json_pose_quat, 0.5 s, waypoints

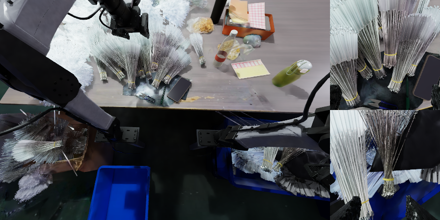R -118 -528 94, 39 -23 -89, -68 -72 -11, 46. L 355 134 257, 37 -23 -90, -17 -97 17, 89. Camera -87 0 553, 38 3 -92, 4 -100 -2
{"right": {"position": [-0.118, -0.528, 0.094], "rotation": [0.032, 0.898, -0.372, 0.231], "gripper": 0.046}, "left": {"position": [0.355, 0.134, 0.257], "rotation": [0.102, 0.972, -0.069, 0.200], "gripper": 0.089}}

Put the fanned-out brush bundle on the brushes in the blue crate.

{"right": {"position": [-0.122, -0.529, 0.103], "rotation": [0.046, 0.902, -0.365, 0.227]}, "left": {"rotation": [0.102, 0.972, -0.069, 0.201], "gripper": 0.090}}
